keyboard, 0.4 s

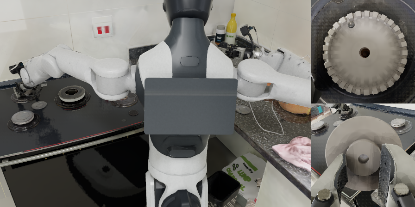R 277 541 1265, -93 -7 37, 35 19 92, 28. L -697 851 1416, -50 70 51, 73 4 68, 87. Camera 856, 0 55 84, 100 0 0

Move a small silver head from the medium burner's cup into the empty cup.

R> x28 L> f3 x41
